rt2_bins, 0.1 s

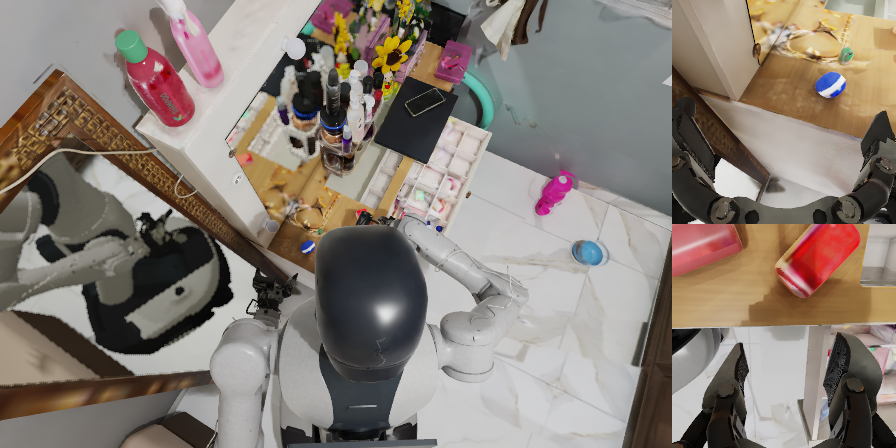R 394 -125 185, 28 27 -92, 88 -45 14, 67. L 253 239 224, 96 -15 -25, -15 -99 0, 121. Camera 29 34 1449, 30 0 -95, -3 -100 -1

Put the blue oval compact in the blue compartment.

0 127 137 128 127 130 138 112 128 128 128 128 128 128 0
